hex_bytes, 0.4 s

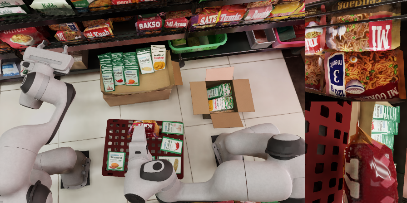R -41 866 94, 6 62 78, -8 -78 62, 35. L -426 752 473, 23 0 97, -97 0 23, 77. Camera 1273, 0 96 28, 100 0 0

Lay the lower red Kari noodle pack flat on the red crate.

8008027F78008008009A0800800800800800800000
